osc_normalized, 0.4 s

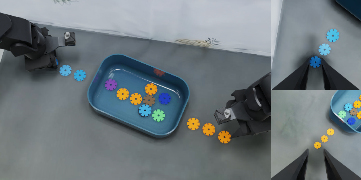R 367 -174 99, -26 34 -90, 88 46 -8, 38. L 502 290 19, 8 -27 -96, -96 -29 0, 30. Camera 100 10 1030, 33 5 -94, 15 -99 0

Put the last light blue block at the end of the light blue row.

[0.000, 0.000, 0.000, 0.000, 0.000, 0.000, 0.24, 0.004, 0.001, 0.002, 0.000, 0.000, 0.000, 0.50]
